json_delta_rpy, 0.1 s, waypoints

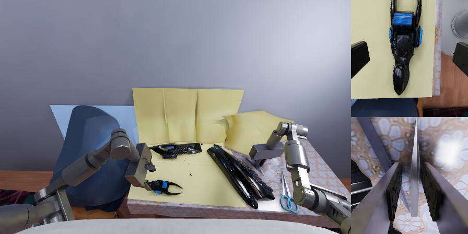R 570 -498 16, 0 -1 -100, 12 -99 1, 21. L 424 127 123, -3 -27 -96, -99 10 0, 94. Base. Camera 57 0 841, 76 1 -65, 0 -100 -1

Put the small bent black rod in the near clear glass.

{"right": {"position": {"x": -2.1, "y": 0.3, "z": 17.7}, "rotation": {"roll": 0.3, "pitch": -0.1, "yaw": 0.2}, "grip": 0.23}, "left": {"position": {"x": 0.0, "y": -0.1, "z": 0.1}, "rotation": {"roll": -0.3, "pitch": -0.1, "yaw": 0.7}}}
